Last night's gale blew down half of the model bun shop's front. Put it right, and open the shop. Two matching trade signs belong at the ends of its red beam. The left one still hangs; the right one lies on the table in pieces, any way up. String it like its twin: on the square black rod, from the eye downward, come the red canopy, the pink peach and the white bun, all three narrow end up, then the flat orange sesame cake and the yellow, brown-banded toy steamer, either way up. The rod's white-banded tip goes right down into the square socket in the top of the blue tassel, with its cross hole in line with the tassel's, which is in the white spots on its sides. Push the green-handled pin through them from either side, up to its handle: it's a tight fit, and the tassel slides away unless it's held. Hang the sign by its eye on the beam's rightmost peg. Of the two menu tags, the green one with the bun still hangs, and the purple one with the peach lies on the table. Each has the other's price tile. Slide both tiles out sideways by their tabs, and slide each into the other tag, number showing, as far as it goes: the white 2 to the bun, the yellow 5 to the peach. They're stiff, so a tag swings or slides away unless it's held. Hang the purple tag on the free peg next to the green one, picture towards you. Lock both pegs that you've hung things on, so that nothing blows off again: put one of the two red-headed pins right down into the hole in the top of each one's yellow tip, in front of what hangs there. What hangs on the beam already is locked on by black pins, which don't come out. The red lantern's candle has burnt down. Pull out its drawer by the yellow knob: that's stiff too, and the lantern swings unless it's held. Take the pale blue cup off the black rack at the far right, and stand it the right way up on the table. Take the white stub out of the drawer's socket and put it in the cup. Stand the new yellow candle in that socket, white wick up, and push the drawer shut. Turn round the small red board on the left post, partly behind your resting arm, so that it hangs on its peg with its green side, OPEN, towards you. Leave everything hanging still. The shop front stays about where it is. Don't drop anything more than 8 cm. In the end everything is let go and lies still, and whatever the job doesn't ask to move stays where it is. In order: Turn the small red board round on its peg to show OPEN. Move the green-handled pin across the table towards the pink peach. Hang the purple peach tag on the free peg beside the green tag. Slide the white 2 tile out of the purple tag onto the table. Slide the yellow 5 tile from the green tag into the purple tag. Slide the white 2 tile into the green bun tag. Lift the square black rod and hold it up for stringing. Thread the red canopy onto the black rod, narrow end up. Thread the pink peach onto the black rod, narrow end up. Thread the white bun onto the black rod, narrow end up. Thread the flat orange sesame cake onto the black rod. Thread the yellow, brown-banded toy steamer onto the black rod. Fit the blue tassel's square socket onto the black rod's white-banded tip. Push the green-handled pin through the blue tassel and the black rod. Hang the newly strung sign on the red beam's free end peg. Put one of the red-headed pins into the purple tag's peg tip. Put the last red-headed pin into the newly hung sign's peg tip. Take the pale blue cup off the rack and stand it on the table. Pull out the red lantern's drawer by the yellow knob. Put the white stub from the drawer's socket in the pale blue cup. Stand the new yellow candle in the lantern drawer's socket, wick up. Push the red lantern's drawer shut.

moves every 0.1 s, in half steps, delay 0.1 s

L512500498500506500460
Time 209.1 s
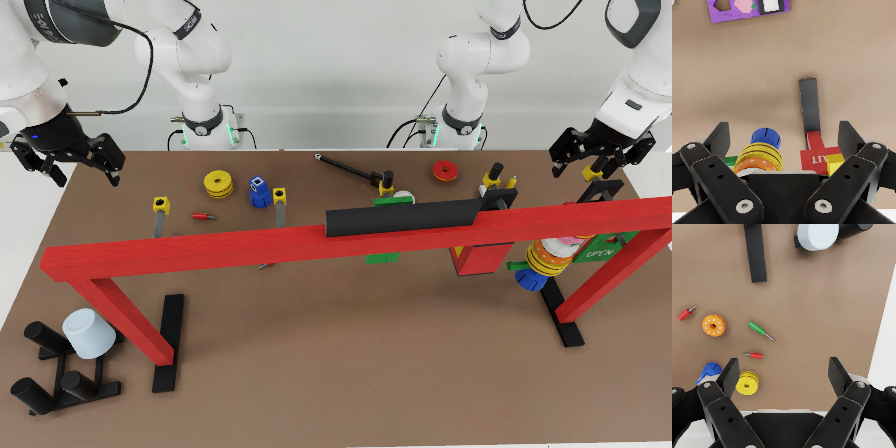C554 R400638370499600502400499496087e403581486 L618641381499600506400499501088e609582496

L526500497498512500460
L560498487494530502460
L593494480490546502461
L621496465484570502476
